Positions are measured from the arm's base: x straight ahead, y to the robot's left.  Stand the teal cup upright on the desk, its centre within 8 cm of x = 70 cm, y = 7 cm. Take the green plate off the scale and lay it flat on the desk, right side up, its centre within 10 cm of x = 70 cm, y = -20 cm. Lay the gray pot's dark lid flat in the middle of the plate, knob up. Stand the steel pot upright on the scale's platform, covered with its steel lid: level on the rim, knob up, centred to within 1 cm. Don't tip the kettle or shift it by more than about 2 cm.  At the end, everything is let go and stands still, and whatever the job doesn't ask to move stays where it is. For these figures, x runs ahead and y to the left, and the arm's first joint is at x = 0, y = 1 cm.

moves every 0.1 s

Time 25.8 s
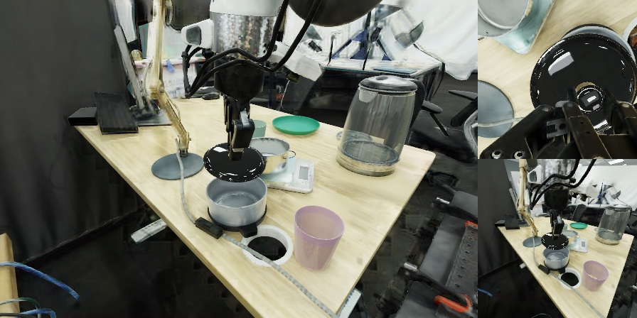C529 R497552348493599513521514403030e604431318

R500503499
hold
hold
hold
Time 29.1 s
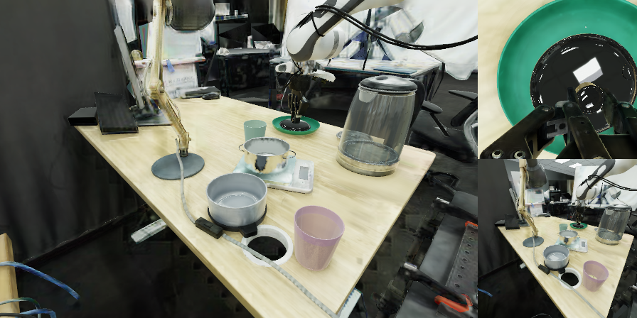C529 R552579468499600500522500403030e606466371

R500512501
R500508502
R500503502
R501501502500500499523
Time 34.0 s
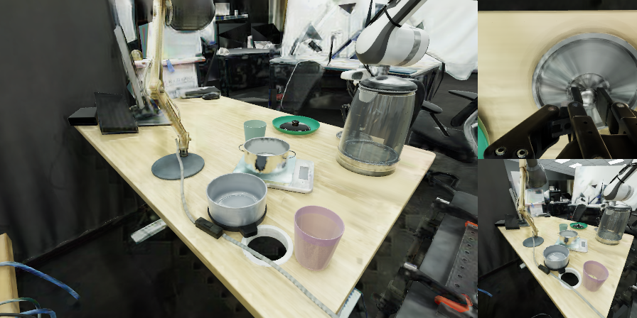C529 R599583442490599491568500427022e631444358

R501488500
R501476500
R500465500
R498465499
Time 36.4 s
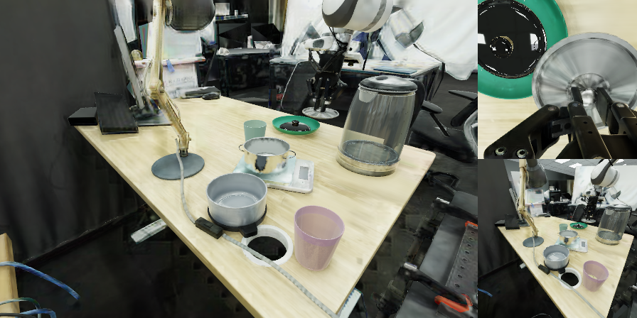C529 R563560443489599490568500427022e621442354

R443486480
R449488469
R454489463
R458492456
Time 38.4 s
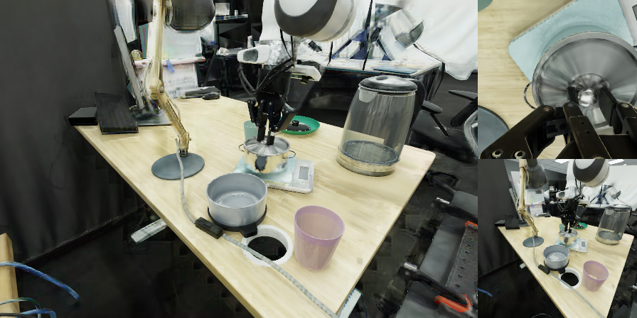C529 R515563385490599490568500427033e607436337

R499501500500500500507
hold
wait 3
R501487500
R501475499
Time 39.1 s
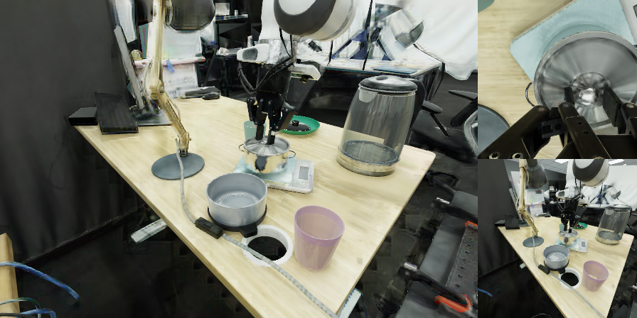C529 R515561385490599491568500426036e608435336

R507460496
R512457492
R516464492
R516472491
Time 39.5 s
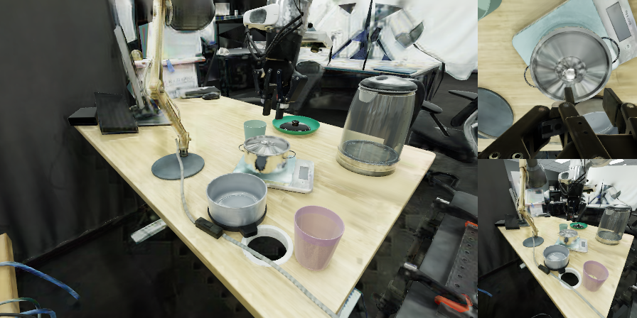C529 R519544383490599491568500426036e613430326

R509487494
R503496497
R499502499
hold
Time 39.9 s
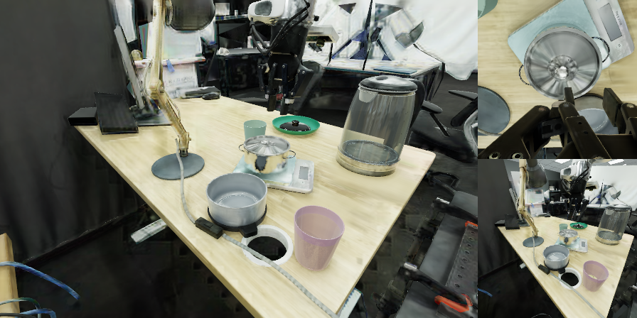C529 R521543382490599490568499426036e615429323

hold
hold
hold
hold
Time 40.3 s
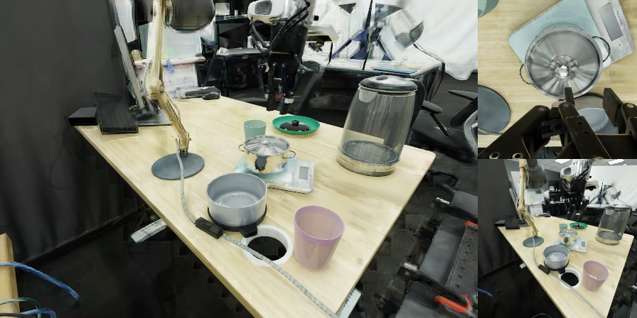C529 R521542382490599490568500427036e615429323

hold
hold
hold
hold
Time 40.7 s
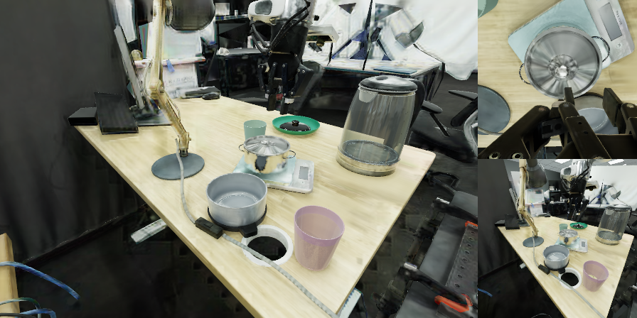C529 R521542382490599490568500427036e615429323

hold
hold
hold
hold
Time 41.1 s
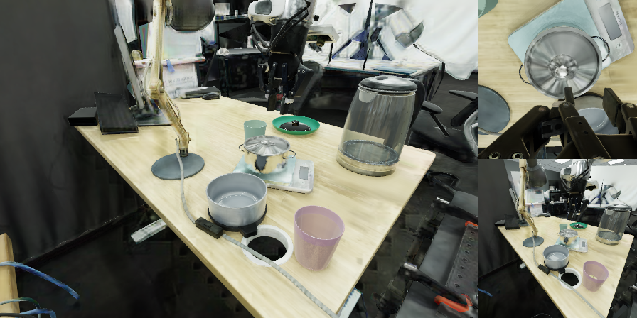C529 R521542382490599490568500427036e615429323

hold
hold
hold
hold
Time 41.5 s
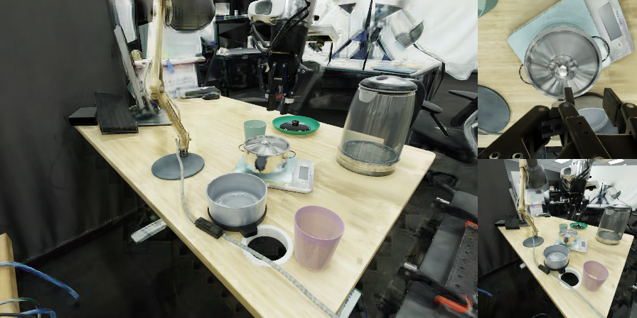C529 R521542382490599490568500427036e615429323

done
